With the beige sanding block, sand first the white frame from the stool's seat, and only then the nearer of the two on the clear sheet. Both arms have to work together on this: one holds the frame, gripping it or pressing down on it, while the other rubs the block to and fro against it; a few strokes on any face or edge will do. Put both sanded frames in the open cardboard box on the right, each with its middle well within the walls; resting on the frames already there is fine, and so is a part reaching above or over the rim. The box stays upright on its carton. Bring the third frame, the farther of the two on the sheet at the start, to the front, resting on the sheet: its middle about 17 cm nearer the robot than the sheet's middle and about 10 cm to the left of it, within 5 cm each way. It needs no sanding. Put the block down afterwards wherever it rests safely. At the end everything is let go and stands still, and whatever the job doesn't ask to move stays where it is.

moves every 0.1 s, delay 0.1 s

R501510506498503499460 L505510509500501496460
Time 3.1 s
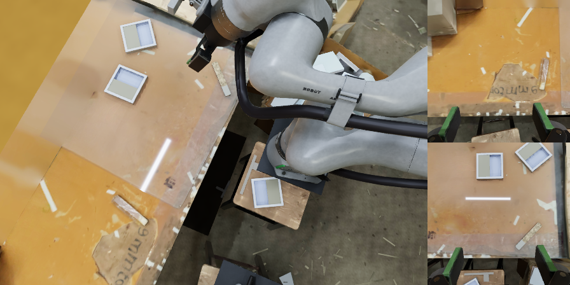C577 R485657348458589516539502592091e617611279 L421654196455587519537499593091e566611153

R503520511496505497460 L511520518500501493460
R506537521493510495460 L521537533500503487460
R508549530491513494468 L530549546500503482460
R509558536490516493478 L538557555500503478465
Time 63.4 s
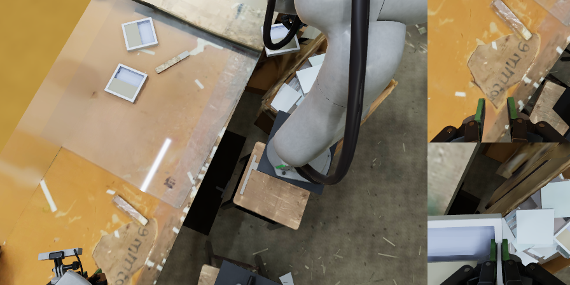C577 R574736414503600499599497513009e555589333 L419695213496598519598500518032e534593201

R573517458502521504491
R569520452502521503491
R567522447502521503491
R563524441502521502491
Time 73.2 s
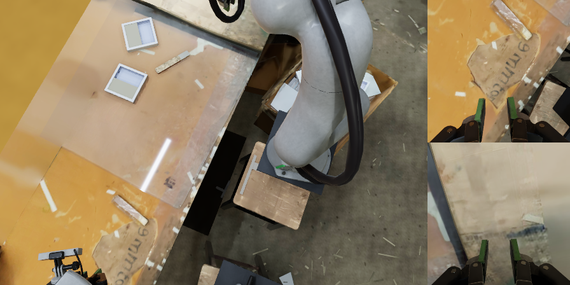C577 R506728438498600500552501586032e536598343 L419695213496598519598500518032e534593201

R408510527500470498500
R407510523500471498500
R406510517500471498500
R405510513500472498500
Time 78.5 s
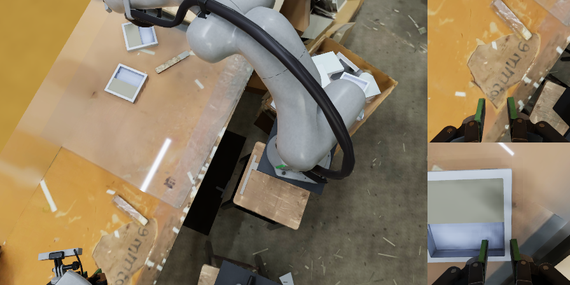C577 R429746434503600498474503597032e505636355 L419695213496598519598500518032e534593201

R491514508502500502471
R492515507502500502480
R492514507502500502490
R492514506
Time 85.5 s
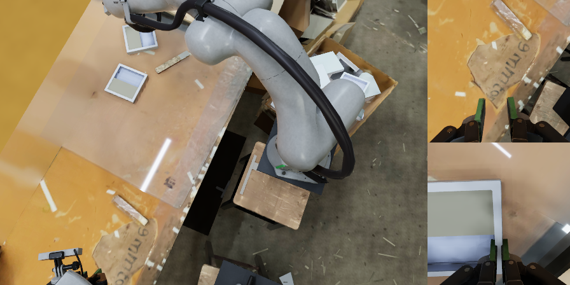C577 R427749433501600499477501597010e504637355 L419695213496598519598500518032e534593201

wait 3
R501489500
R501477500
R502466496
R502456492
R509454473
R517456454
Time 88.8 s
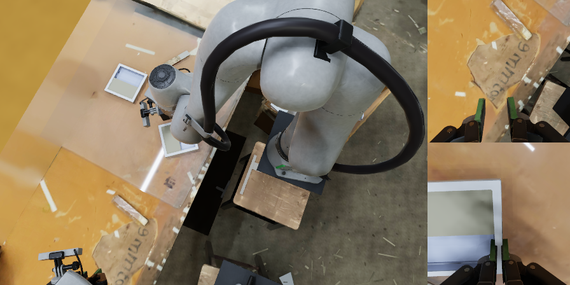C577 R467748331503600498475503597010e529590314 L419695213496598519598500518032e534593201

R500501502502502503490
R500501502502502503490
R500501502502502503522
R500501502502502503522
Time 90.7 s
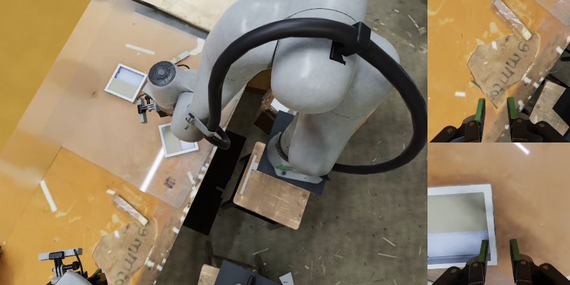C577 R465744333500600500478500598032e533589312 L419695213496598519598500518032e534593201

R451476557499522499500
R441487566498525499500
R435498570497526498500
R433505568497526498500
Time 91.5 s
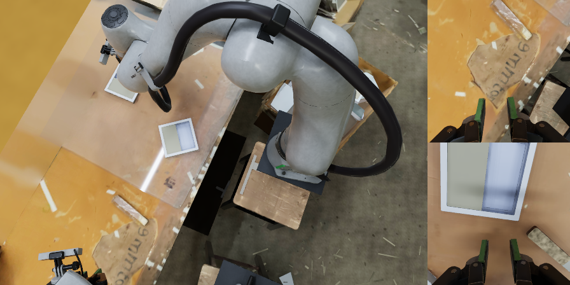C577 R434736370499600502524498597032e518599324 L419695213496598519598500518032e534593201

R457500532497514499500
R467497522496511499500
R473495515496508499500
R482494506496505500500
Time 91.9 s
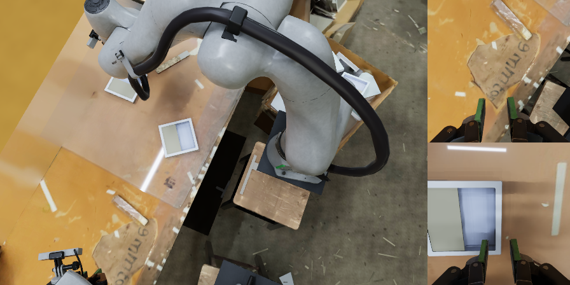C577 R423738381500600503537497593032e509607329 L419695213496598519598500518032e534593201

R488493501497503500500
R492493496496502500500
R494492495496502500500
R495491494496501500500
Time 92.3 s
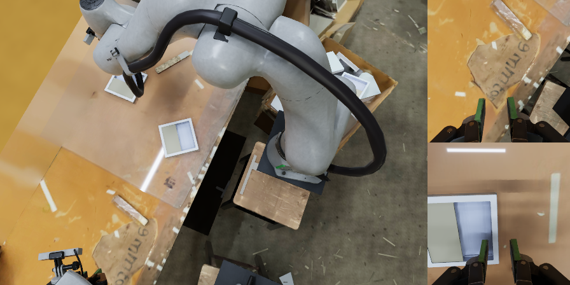C577 R420739383500600503540498592032e507610331 L419695213496598519598500518032e534593201

R495491494497501500500
R496492495
R497494495
R499496496
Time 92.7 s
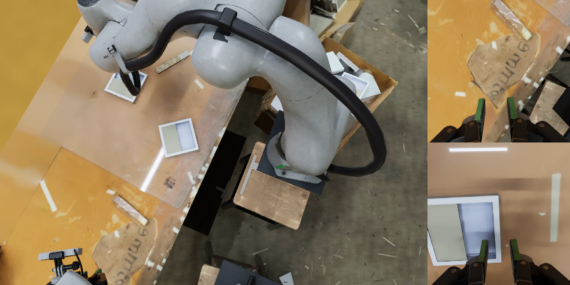C577 R419737382500600501541499591032e507610331 L419695213496598519598500518032e534593201

R500498497
R501499498
R502499499
R502499499
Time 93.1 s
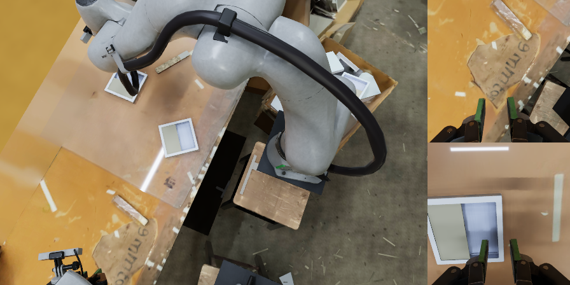C577 R419737382500600500541500591032e507610330 L419695213496598519598500518032e534593201

R502499499
R502499499
R502499499
R502499499
R502499499
R502499499
R502500499
hold
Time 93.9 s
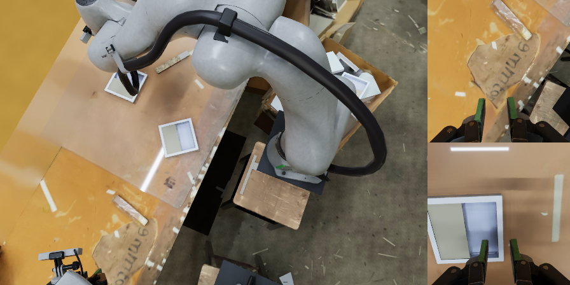C577 R419736382500600500540500591032e507610330 L419695213496598519598500518032e534593201

hold
hold
hold
hold
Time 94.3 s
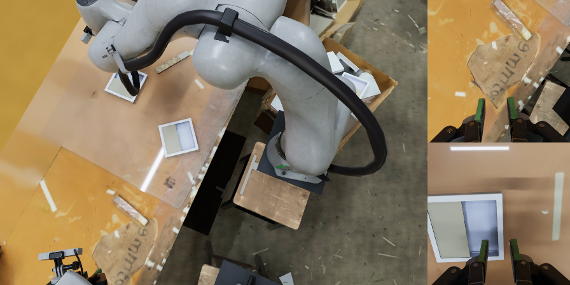C577 R419736381500600500541500591032e507610330 L419695213496598519598500518032e534593201

hold
R501511501
R502522501
R501527501
R498530503
R496529505
R494527505
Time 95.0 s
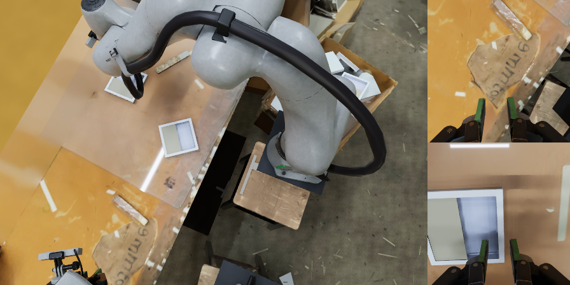C577 R421741380501600499541500591032e506610330 L419695213496598519598500518032e534593201

R493524505
R493521506
R492516506
R492512506
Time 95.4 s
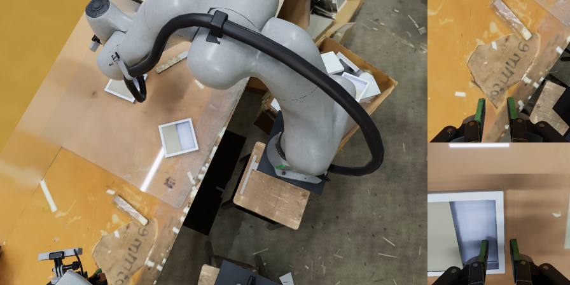C577 R422747380502600499541500591032e505613331 L419695213496598519598500518032e534593201

R492509506
R491507506
R492507506
R492507506
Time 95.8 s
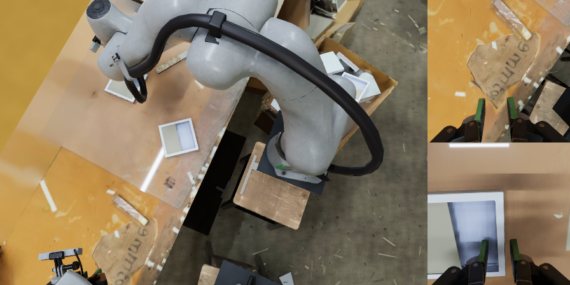C577 R422747380502600499541500591032e504613332 L419695213496598519598500518032e534593201

R493507505
R494506504
R495503503
R497501502
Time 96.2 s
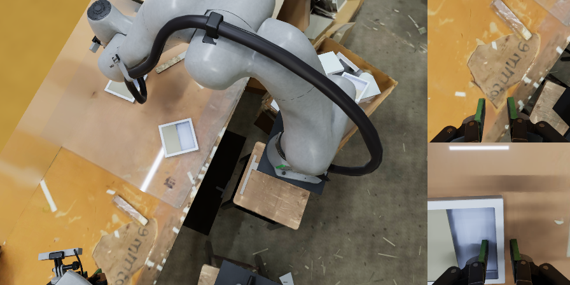C577 R420749381500600500541500591032e503615332 L419695213496598519598500518032e534593201

R499500501
hold
hold
hold
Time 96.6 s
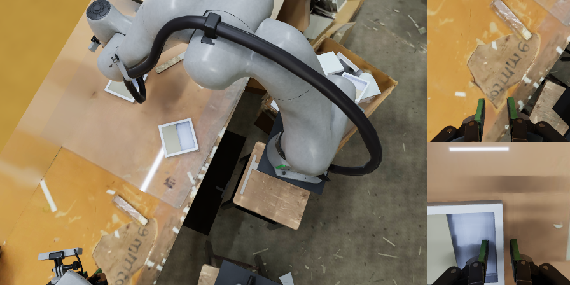C577 R419749382500600500541500591032e503615332 L419695213496598519598500518032e534593201

R501500499499499499468
R501500499499499499468
R501500499499500499471
R502501499499500499481
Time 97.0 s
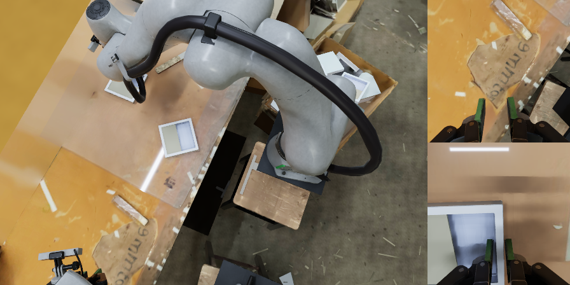C577 R419749382500600500540500592015e503615332 L419695213496598519598500518032e534593201

R502501499499500499490
R502501499499500499490
R502501499499500499490
R502501499
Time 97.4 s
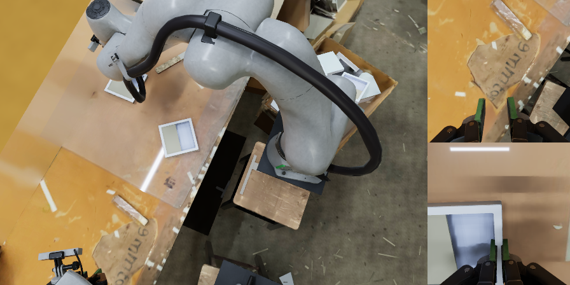C577 R419749382500600500540500592010e503615333 L419695213496598519598500518032e534593201

R502501499
R502501499
R501501499
hold
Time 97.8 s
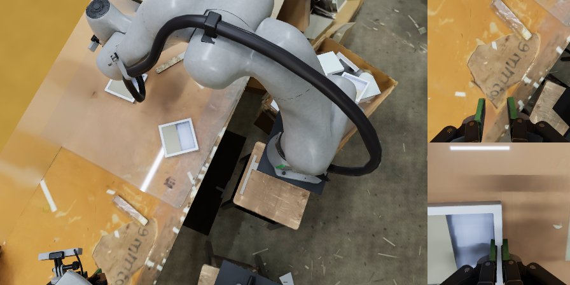C577 R419749382500600499540500592010e503616333 L419695213496598519598500518032e534593201

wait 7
R501490499
R501478499
R503467502
R505456506501501501490
R517451519502505502490
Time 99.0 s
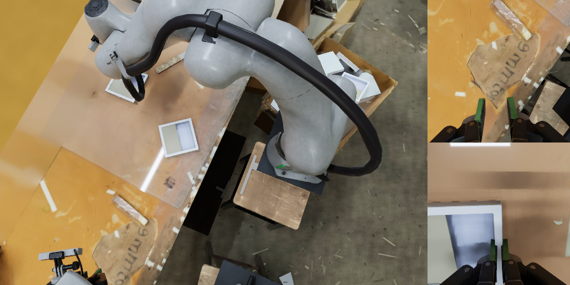C577 R420747381502600498540501592010e504615333 L419695213496598519598500518032e534593201

R531451531502508502490
R552458543502512502490
R567465549502514502490
R578472549502516501490
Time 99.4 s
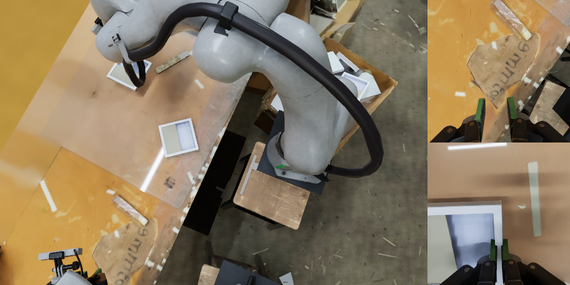C577 R426739389502600498546501589010e508610333 L419695213496598519598500518032e534593201

R582476546501516502490
R583479540502517502490
R582482536502517503490
R583483531503517503490
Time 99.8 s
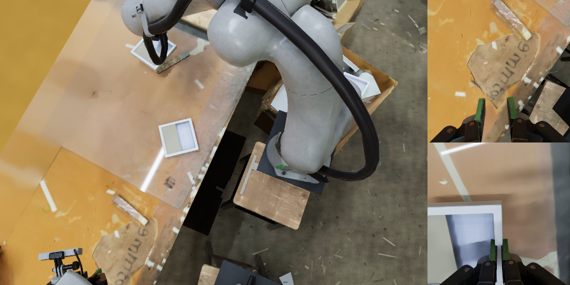C577 R449735407503600497560500580010e517605337 L419695213496598519598500518032e534593201

R583484529504517503490
R584484525505517504490
R585484522505518504490
R586484517505518504490
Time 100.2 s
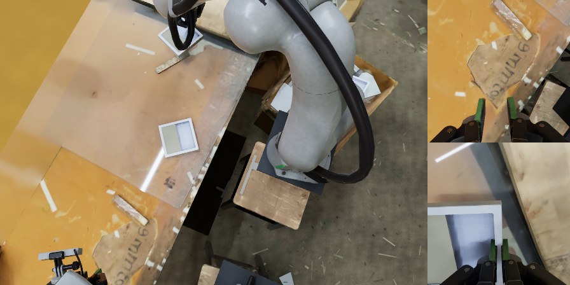C577 R476735419504600496574500568010e525601339 L419695213496598519598500518032e534593201

R587484513505518503490
R587485508505519503490
R587485504505519503490
R587486498506519503490
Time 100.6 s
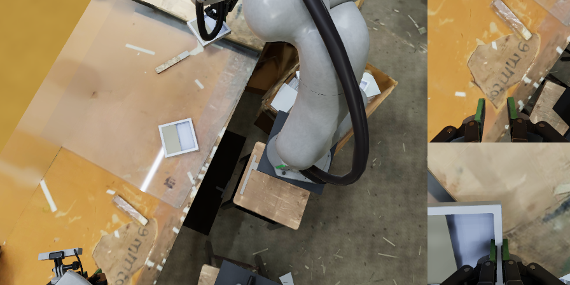C577 R507734426504600495587499550010e535597340 L419695213496598519598500518032e534593201

R587487494506519503490
R586489489506519503490
R585490485506519503490
R583493481506519503490
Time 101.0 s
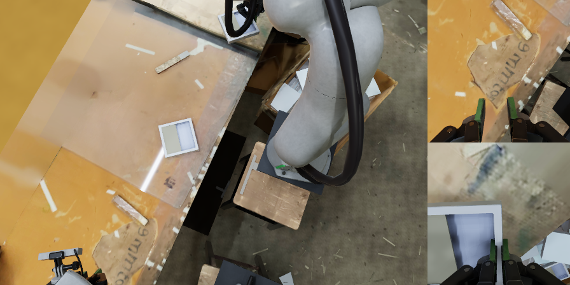C577 R536734426503600494595499531010e544594339 L419695213496598519598500518032e534593201

R582494477506519503490
R580496472506520502490
R579498469507520502490
R576501464507519502490
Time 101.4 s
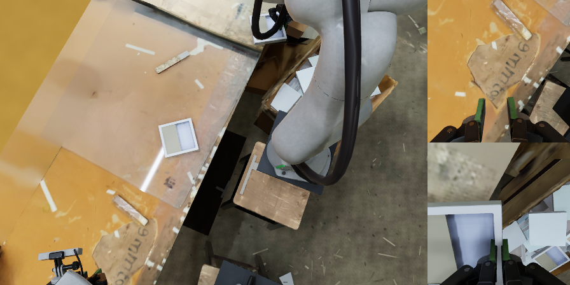C577 R564736419502600494599499511010e552591337 L419695213496598519598500518032e534593201

R574503461507519502490
R570505457507519501490
R568507454507519501490
R564509450506519500490
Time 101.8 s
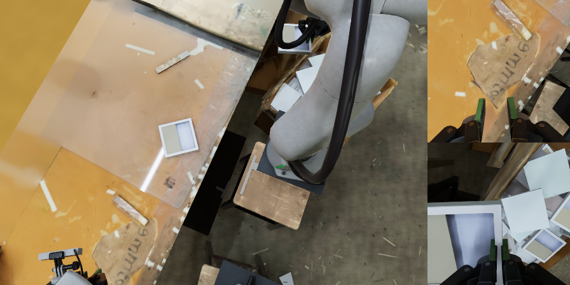C577 R589740407501600494600499490010e559590336 L419695213496598519598500518032e534593201

R562512448506519500490
R559515445506519499490
R559519442506519498490
R557522437505518497490
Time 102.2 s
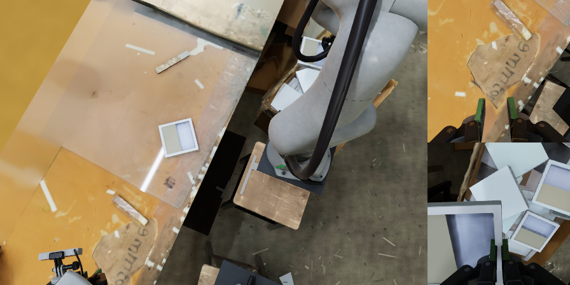C577 R606745393498600495596501472010e565590336 L419695213496598519598500518032e534593201

R554525433503518496490
R549526430502518496490
R545526427502519495490
R538530429501518495490
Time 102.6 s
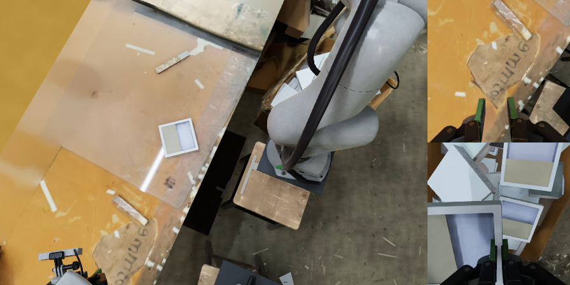C577 R624754369495600498587503451010e574594340 L419695213496598519598500518032e534593201

R532533432500516495490
R525539444500513495490
R522545457499510495490
R519550473499506495490
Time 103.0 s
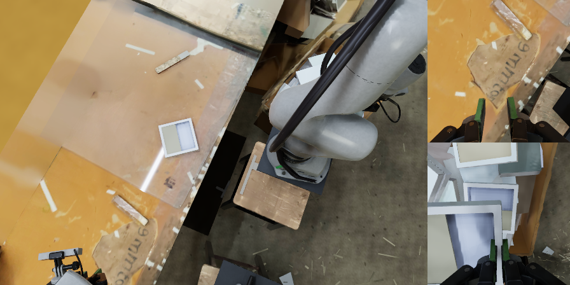C577 R630764351495600501578504438010e586599344 L419695213496598519598500518032e534593201

R518553482498504495490
R516550489497502496490e543552523
R516545491495500496490e527548528
R515534493495499496490
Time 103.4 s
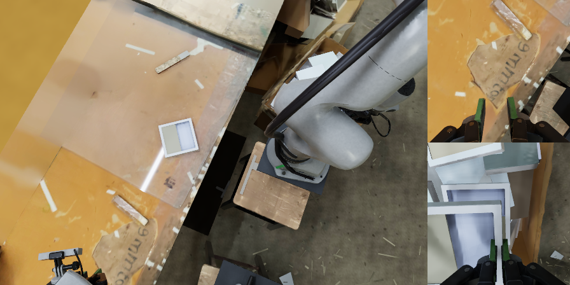C577 R632780345496600504573506432010e605613348 L419695213496598519598500518032e534593201

R513524494495499496490
R513511494496499496490
R514501493497499496490
R513494493497499496490
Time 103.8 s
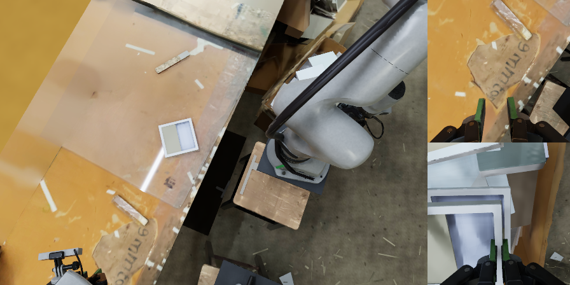C577 R632790346496600502574504433010e608622354 L419695213496598519598500518032e534593201

R513491492497500496490
R512490492497500497490
R511490491497500497490
R509491492497500497490
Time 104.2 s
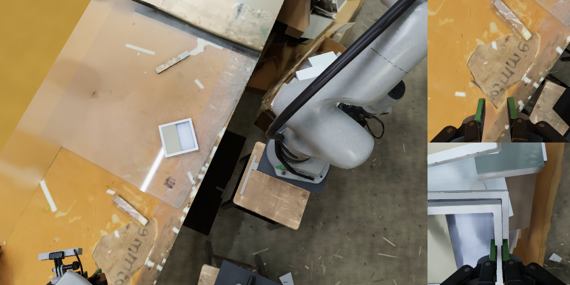C577 R633790346497600502574503433010e608623355 L419695213496598519598500518032e534593201

R506491494498499498490
R503492497
R501494499
R499496499
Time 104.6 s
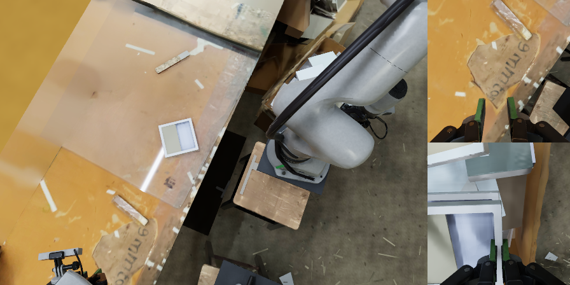C577 R636789344500600500574500433010e608623355 L419695213496598519598500518032e534593201

R497498498
R496499498
R497500498
R498500500
